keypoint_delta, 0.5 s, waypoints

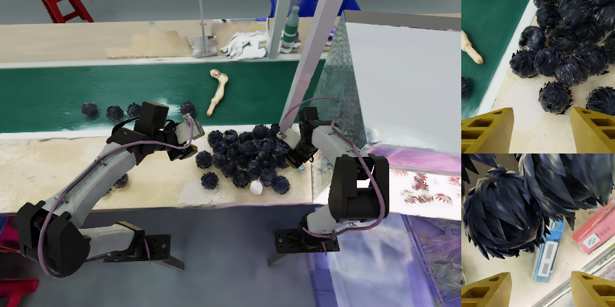R 251 794 424, 1 99 17, 73 -12 67, 43. L -127 663 414, 52 73 44, 42 23 -88, 44. Camera 865, 0 87 49, 100 0 0

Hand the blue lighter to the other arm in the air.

R511541503505500505499500498 L500500500498499504502501496
